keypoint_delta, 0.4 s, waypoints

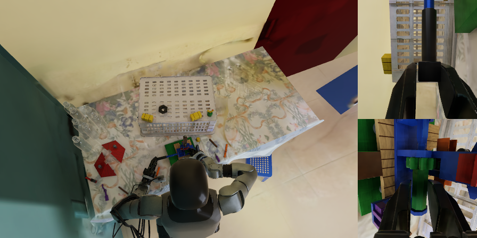R 65 1079 324, -42 71 56, -20 -68 71, 15. L -119 1083 281, 34 -3 94, -1 100 4, 20. Camera 1163, 0 90 43, 100 0 0

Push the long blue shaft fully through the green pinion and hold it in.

R500500500497490510503510490 L513502500501477500501517501
